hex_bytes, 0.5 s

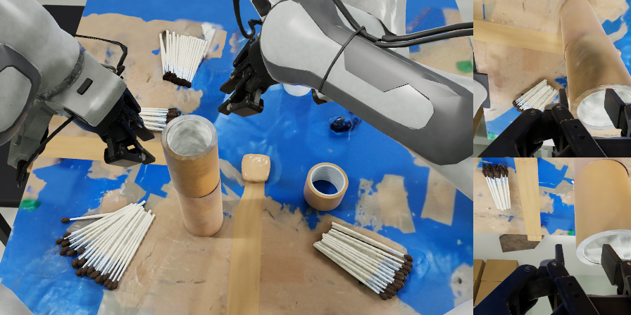R -17 586 466, -55 83 7, -6 4 -100, 40. L -145 588 371, 36 93 5, -12 0 99, 41. Camera 993, 0 86 51, 100 0 0

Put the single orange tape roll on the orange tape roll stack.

B477EC7D18CB9129678AFB3986B6AC7FE7FC8008A3
